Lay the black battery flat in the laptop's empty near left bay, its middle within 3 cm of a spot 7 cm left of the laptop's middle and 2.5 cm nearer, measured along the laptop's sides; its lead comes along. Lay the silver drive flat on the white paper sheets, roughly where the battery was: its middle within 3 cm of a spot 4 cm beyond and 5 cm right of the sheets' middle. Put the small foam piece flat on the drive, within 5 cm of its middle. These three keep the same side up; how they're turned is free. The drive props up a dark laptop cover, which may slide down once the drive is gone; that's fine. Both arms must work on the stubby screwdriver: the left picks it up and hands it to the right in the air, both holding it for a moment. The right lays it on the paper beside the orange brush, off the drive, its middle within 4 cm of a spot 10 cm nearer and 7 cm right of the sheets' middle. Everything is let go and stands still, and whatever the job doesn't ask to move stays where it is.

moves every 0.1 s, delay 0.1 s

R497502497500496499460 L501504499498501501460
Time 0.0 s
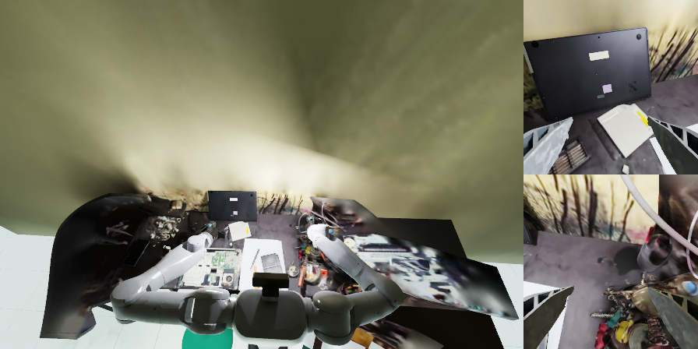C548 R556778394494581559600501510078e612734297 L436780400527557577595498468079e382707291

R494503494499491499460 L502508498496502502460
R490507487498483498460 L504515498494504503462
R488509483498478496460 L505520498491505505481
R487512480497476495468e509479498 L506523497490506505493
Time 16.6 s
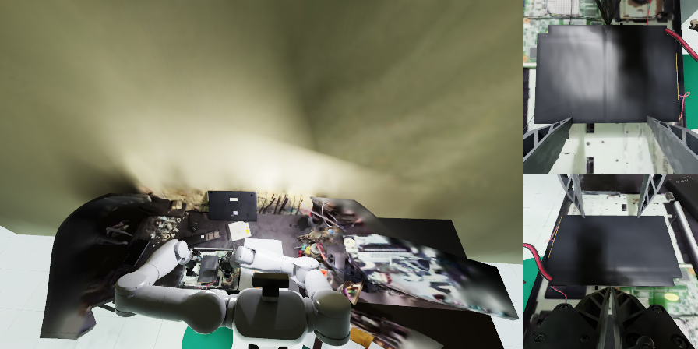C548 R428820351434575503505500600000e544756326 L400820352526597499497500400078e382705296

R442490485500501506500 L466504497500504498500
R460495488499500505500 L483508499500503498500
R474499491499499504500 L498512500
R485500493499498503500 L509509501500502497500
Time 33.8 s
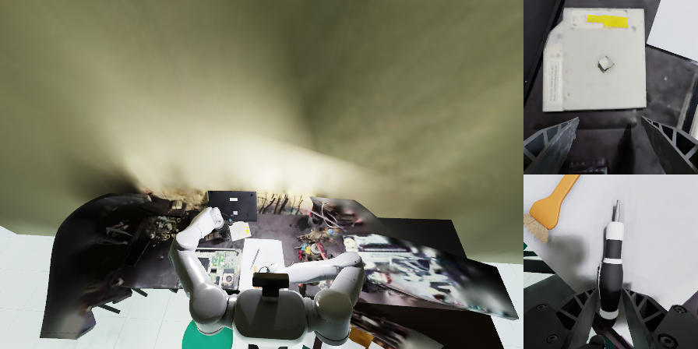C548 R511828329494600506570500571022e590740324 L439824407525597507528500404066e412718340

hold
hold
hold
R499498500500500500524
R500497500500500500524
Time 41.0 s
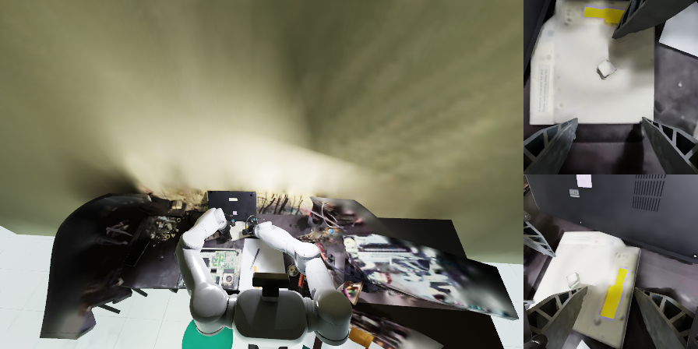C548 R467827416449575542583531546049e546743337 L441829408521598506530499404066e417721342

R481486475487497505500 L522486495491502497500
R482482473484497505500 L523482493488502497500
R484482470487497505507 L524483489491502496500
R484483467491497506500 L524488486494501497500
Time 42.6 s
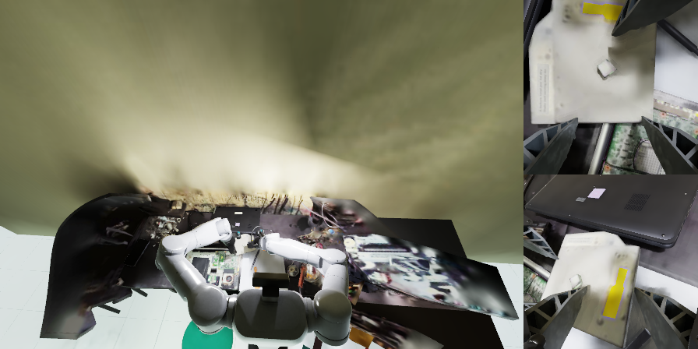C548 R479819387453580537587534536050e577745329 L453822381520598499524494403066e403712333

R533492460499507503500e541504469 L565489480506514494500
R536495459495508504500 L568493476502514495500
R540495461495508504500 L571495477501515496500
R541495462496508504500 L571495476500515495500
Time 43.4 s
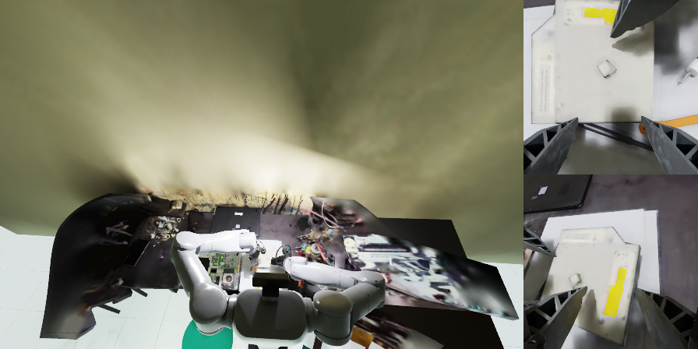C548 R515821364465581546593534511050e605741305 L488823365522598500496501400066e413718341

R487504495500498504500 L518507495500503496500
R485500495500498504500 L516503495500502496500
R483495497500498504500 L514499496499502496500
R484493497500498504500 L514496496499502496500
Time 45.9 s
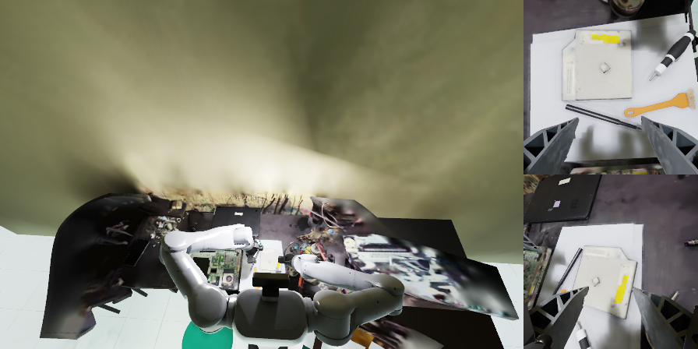C548 R523803361461580545592537513047e614729298 L485806364526596497492499400066e406709337

R503489502 L499491500
R502495502 L500496501
R501498501
R500498501
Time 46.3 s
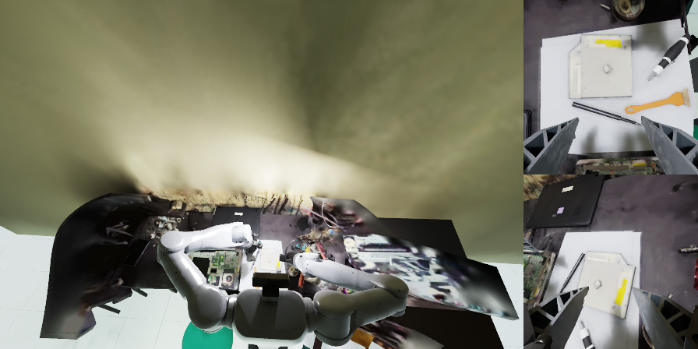C548 R524800362461580546592537513047e615726297 L484802365526596498492500400066e405706336

R500498501
R500498501
R500498502
hold
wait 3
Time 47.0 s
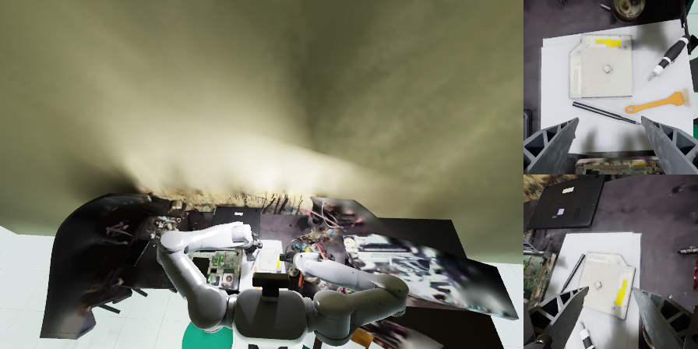C548 R524799362461580546592537513047e615726297 L484802365526596498492500400066e405706335

hold
hold
hold
hold
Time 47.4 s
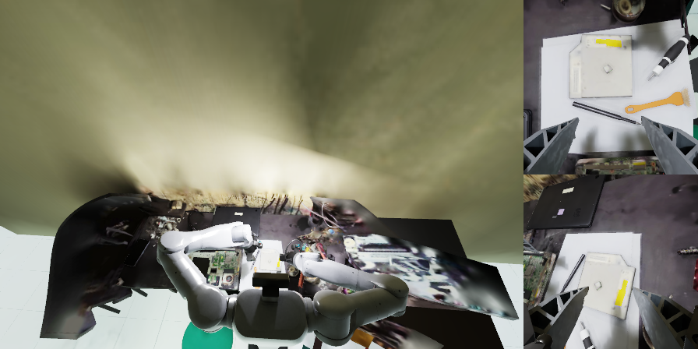C548 R524799362461580546592537513047e615726297 L484802365526596498492500400066e405706335

hold
hold
hold
hold
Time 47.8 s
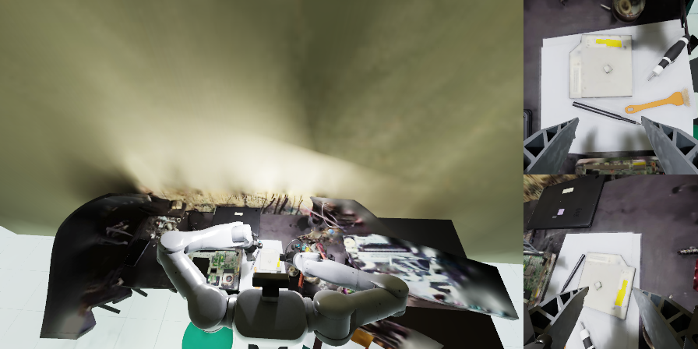C548 R524799362461580546592537513047e615726297 L484802365526596498492500400066e405706335

hold
hold
hold
hold
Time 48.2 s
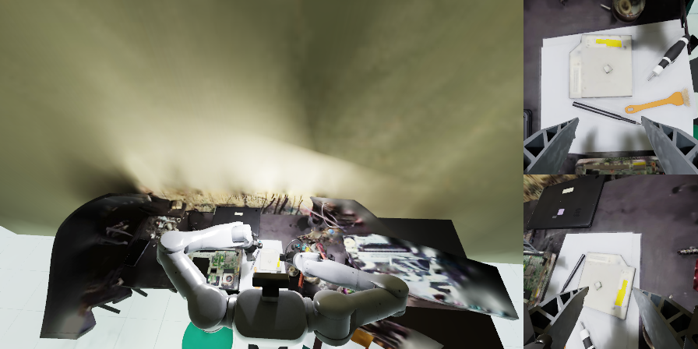C548 R524799362461580546592537513047e615726297 L484802365526596498492500400066e405706335

done
